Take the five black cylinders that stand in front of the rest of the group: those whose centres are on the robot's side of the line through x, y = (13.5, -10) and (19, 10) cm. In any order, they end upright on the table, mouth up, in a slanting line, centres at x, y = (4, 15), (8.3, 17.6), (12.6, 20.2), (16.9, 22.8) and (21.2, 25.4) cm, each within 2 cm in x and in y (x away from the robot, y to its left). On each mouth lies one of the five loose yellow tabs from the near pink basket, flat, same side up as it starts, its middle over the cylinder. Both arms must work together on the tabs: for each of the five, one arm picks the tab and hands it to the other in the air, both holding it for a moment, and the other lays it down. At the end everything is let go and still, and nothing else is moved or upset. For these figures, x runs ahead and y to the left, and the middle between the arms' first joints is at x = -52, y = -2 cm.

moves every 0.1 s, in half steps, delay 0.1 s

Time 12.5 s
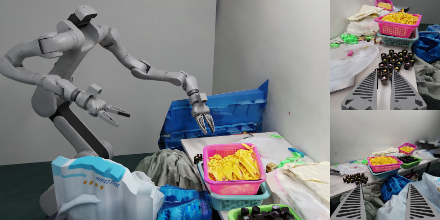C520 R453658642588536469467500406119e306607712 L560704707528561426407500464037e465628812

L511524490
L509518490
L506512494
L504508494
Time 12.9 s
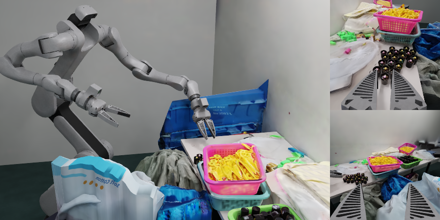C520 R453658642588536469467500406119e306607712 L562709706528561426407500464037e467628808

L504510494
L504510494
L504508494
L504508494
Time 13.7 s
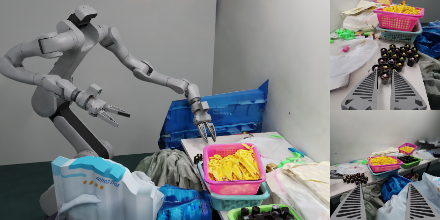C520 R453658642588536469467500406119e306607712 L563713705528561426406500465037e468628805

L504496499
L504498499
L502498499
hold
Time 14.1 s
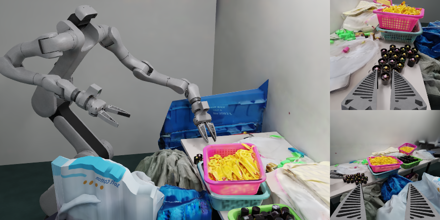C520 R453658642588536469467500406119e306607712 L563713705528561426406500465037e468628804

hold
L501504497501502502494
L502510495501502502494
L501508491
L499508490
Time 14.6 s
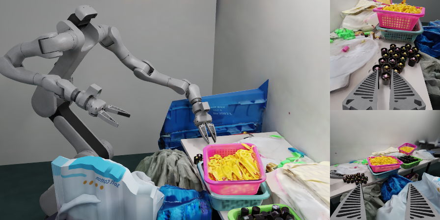C520 R453658642588536469467500406119e306607712 L563714704527561426406500465032e470627803

L501510491
L502510493
L502506495
L501508497
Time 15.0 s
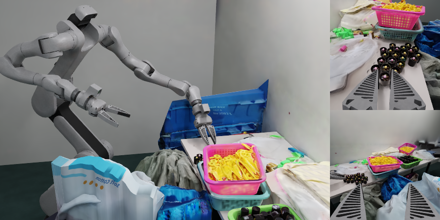C520 R453658642588536469467500406119e306607712 L563716703527561425406500466032e470627800

L499510498
L499512498
L502512499
L502512499
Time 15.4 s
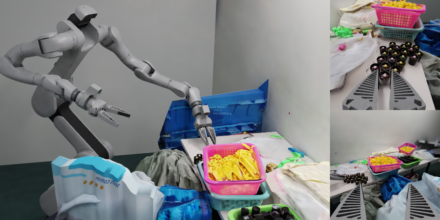C520 R453658642588536469467500406119e306607712 L563719703527561426406500466032e471627799

L500508500
hold
hold
hold
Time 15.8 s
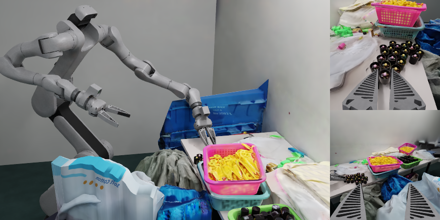C520 R453658642588536469467500406119e306607712 L563720703527561425406500466032e471627798

hold
L500500500500500500486
L500500500500500500486
L500500500500500500493
L500500500500500500493
L500500500500500500493
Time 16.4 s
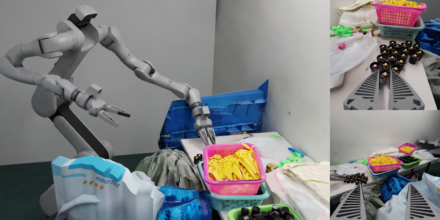C520 R453658642588536469467500406119e306607712 L563720703527561425406500466026e471627799

L500476500
L502454499
L503448509501494502490
L501446515501490502490
L504466522501482502490
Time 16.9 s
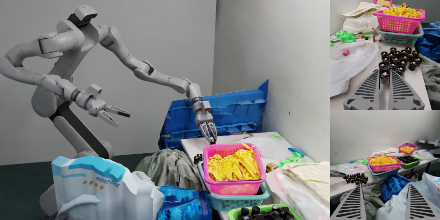C520 R453658642588536469467500406119e306607712 L565708702530560426407501463026e468629804

L508488527501474502490
L508500533501468504490
L510502535499464504490
L509508531499464504490
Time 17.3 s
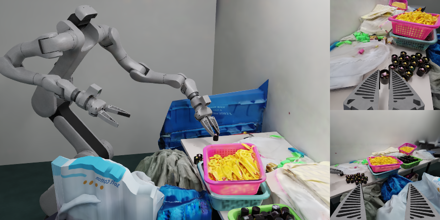C520 R453658642588536469467500406119e306607712 L571703709547560435418502443026e460634808

L506514530499464504490
L508516527497464503490
L508520527497462503490
L508522527499462504490
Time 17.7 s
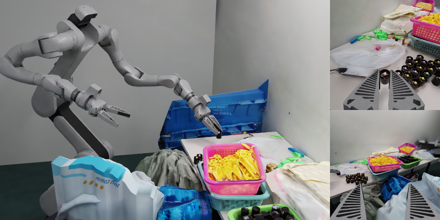C520 R453658642588536469467500406119e306607712 L576705717563560450437502422026e452642804

L509520524499464504490
L512518528499464503490
L512518528497464503490
L512520528497462503490
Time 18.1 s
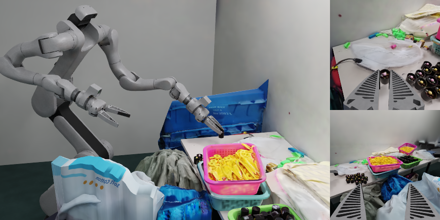C520 R453658642588536469467500406119e306607712 L580707724574560469461501408026e447647794

L512520528499462503490
L517514524499464503490
L521510524498464501490
L521508522498464501490
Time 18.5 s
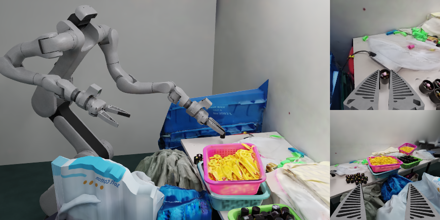C520 R453658642588536469467500406119e306607712 L584711732579561491488501401026e445648782

L519508519498466501490
L516514509497476499490
L510520503497486499490
L505520509498490501490
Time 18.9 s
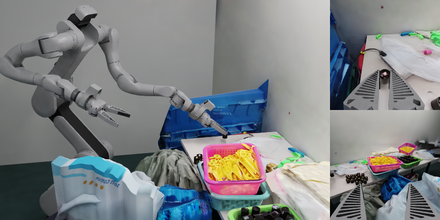C520 R453658642588536469467500406119e306607712 L587714735579561505506500400026e447647774

L504510505e515494507
L503508501e515494514
L503512509
L503514508
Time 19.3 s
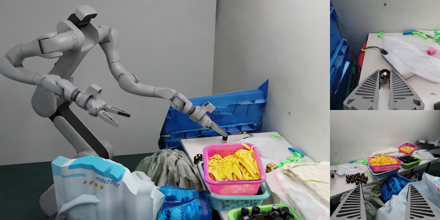C520 R453658642588536469467500406119e306607712 L588716736579561507508500400026e449646774

L503514501
L502514499
L499514498
L500508500
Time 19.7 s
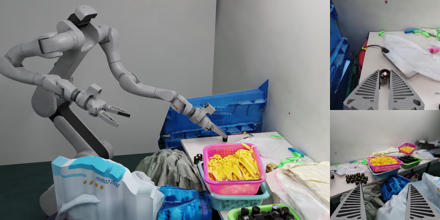C520 R453658642588536469467500406119e306607712 L588719736579561507509500400026e450645774

Le507496508
Le507496508
L502502506
hold
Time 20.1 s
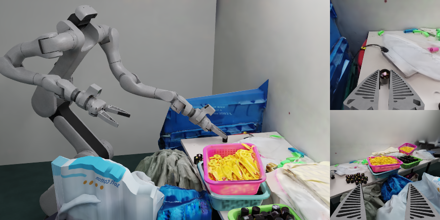C520 R453658642588536469467500406119e306607712 L588719736579561507508500400026e451645775

hold
hold
L500500500500500500514
L501500502500500500514
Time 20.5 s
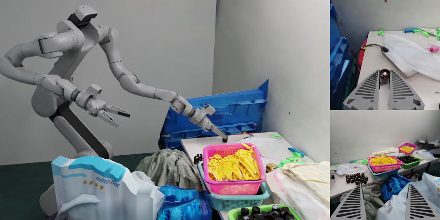C520 R453658642588536469467500406119e306607712 L588719736579561507508500400028e451645775

L500500500500500500511
hold
hold
hold
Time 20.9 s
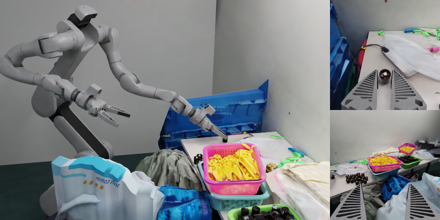C520 R453658642588536469467500406119e306607712 L588719736579561507508500400038e450645776

hold
L489484498
L479466495
L460474472500510500500
L447486453500518500500
L457500469501514502500
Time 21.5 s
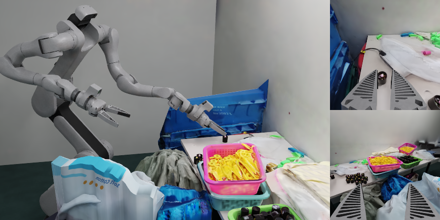C520 R453658642588536469467500406119e306607712 L583712730581559502503499400038e445648777

L463508469501516502500
L459510451500522500500
L454512449499524498500
L453514451499528498500e480510545
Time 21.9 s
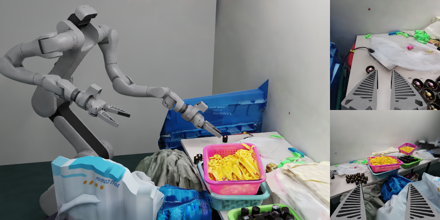C520 R453658642588536469467500406119e306607712 L575712720581558490489498401038e440650781

L453514451499534498500e488506555
L465512468501536497500
L470512475501536497500
L473510478501536497500
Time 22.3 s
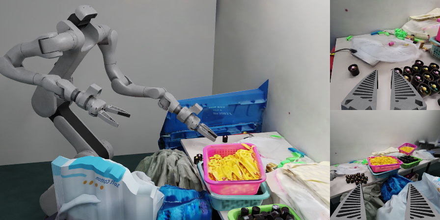C520 R453658642588536469467500406119e306607712 L568713710577556469464498407038e439651791

L475508477501536496500
L479504478501536496500
L477506476501536496500
L482504479501534496500
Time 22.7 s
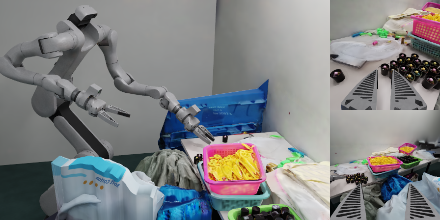C520 R453658642588536469467500406119e306607712 L562714704567554449440498420038e442648801

L487500481499530496500
L492498488499522496500
L492500490499518498500
L492500490499516498500
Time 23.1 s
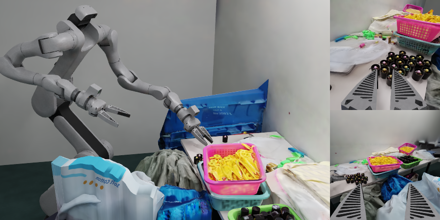C520 R453658642588536469467500406119e306607712 L559714700558552437427499432038e446644806

L497498491501512497500
L495500491501512497500
L495500493499510498500
L497500497499510498500
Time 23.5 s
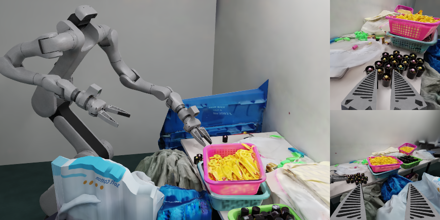C520 R453658642588536469467500406119e306607712 L558714698553551432422499438038e449642807

L495500491501512497500
L499500496501508497500
hold
hold
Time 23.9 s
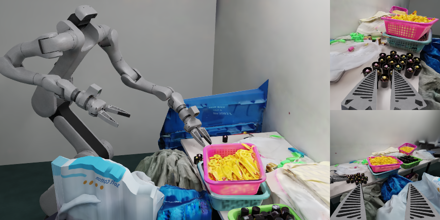C520 R453658642588536469467500406119e306607712 L557714696550550429419500442038e451641807

hold
hold
L502506499500500500494
L505510496500500500494
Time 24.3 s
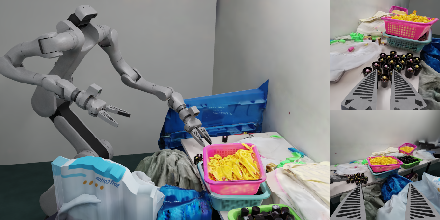C520 R453658642588536469467500406119e306607712 L557714697550550430418500442036e451641807

L504512494
L504506492
L501508496
L499510496
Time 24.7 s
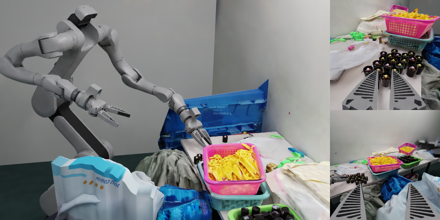C520 R453658642588536469467500406119e306607712 L558716696550550430418500442032e452641806

L499512496
L499512496
L499512496
L499508496
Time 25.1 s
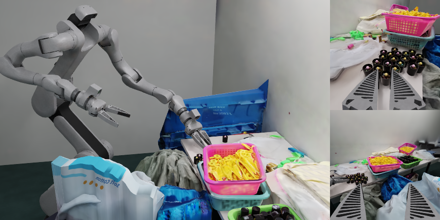C520 R453658642588536469467500406119e306607712 L558719696550551430419500442032e453641805

L499502496
L499500496
L497500497
L497500497
hold
L497500499500500500486
L499500498500500500486
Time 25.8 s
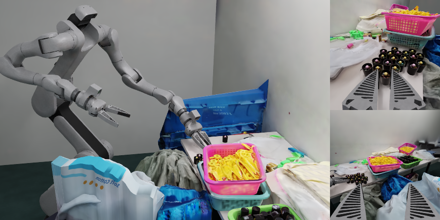C520 R453658642588536469467500406119e306607712 L558719696550550430418500442025e453641804

L500500500500500500493
L498502501501500502494
L500500500500500500494
L501478502500500500504
L501456502
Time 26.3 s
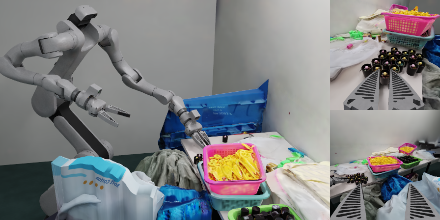C520 R453658642588536469467500406119e306607712 L558718695550550429418500443025e452641805

L503446508501494502500
L503448514503490501500
L505470520501482502500
L507492525501474502500
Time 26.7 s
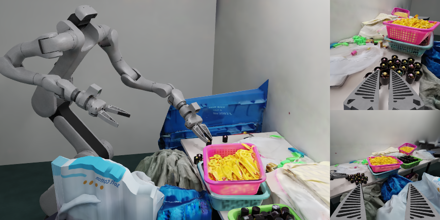C520 R453658642588536469467500406119e306607712 L560707698555550433423501437025e449643807

L502508525501468502500
L503510527499464503500
L504512530499462503500
L507512531499462503500
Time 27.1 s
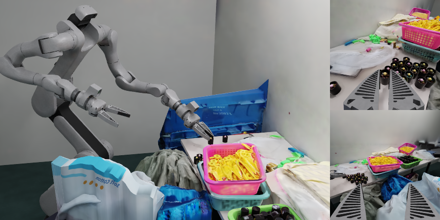C520 R453658642588536469467500406119e306607712 L563707704570550450441501419025e441648803

L508510529499462503500
L508508529499462503500
L508508529499462503500
L508510529499462503500
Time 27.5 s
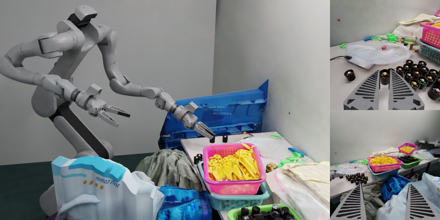C520 R453658642588536469467500406119e306607712 L565708711581551471466501406025e434652793

L514510540498462501500
L522506549498462501500
L529504558500466500500
L528504556499472498500
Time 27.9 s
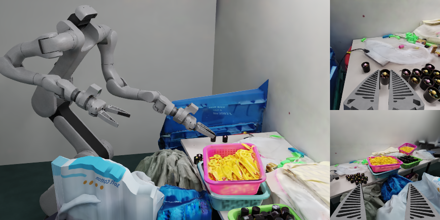C520 R453658642588536469467500406119e306607712 L569711721586551493491501400025e432653783

L528504554499476498500
L517500530500488500500
L514506521500492500500
L513516525500490500500
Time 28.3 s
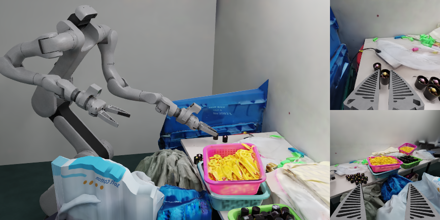C520 R453658642588536469467500406119e306607712 L573712729586551503502501400025e434653780

L511518526499490498500
L511512519499492498500
L507506514500494500500
L506504506
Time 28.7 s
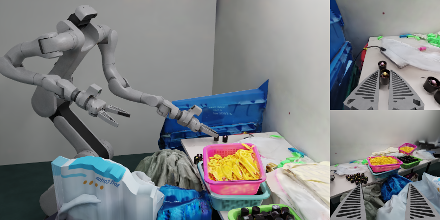C520 R453658642588536469467500406119e306607712 L574716733586551507508501400025e435652779

L503508503e516496509
L503512503e517496511
L506510511
L505510509
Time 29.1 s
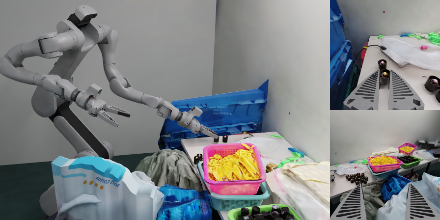C520 R453658642588536469467500406119e306607712 L574718733586551508508501400025e437651779

L503512503
L503506501
hold
hold
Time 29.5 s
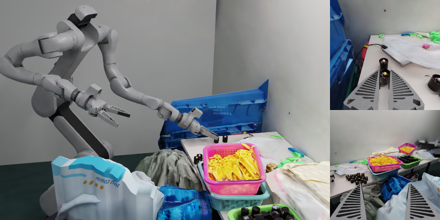C520 R453658642588536469467500406119e306607712 L575719734586551508509501400025e438651779

hold
L503500501498498501514
L503500501498498501510
L501500502500500500506
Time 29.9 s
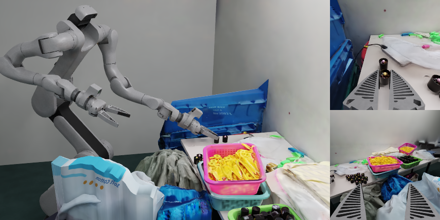C520 R453658642588536469467500406119e306607712 L575719733586551508509501400034e438651779

hold
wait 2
L489482498
L479464495
L472472482500510500500
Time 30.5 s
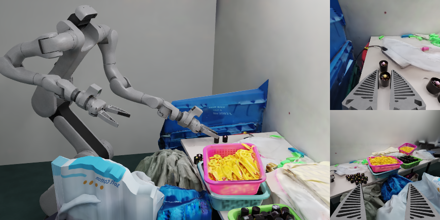C520 R453658642588536469467500406119e306607712 L574714733586550508509500400034e436652781

L470484470501520502500
L472498463501528502500
L473504454503534501500
L475510454503536501500
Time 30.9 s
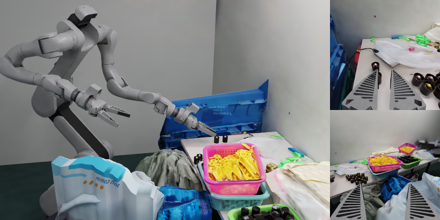C520 R453658642588536469467500406119e306607712 L569712724586550491490500400034e432653787

L477508453503536501500
L477508453503536501500
L476508451503538501500
L477508453503538501500
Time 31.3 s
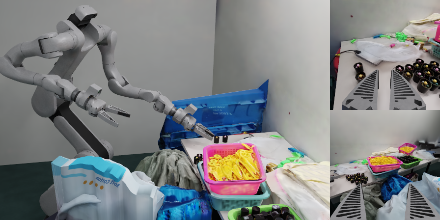C520 R453658642588536469467500406119e306607712 L564712712581550468464499407034e434652796

L479508454503536501500
L483502453502536499500
L483504453502536499500
L486500456502534499500
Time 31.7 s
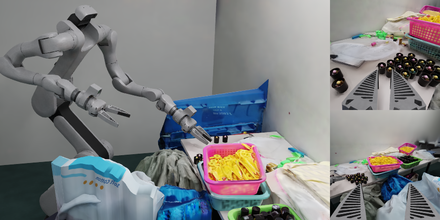C520 R453658642588536469467500406119e306607712 L559714701569551448440499420034e440648803

L490498461501528497500
L496496472501522497500
L496498478500518500500
L498498482500516500500
